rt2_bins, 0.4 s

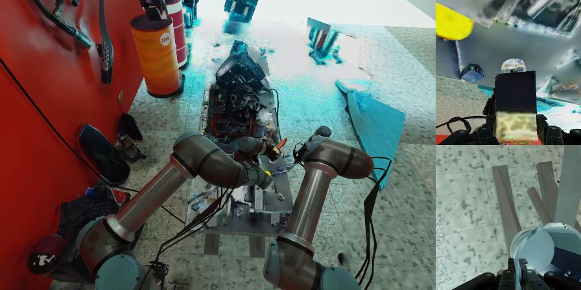R 789 -458 -69, 2 22 -97, 17 96 22, 8. L 725 -278 104, 40 -65 -64, 88 47 8, 53. Camera -108 46 1123, 65 1 -76, 4 -100 2

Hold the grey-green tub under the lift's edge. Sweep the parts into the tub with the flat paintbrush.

0 128 131 128 128 128 128 255 127 130 125 128 128 128 215
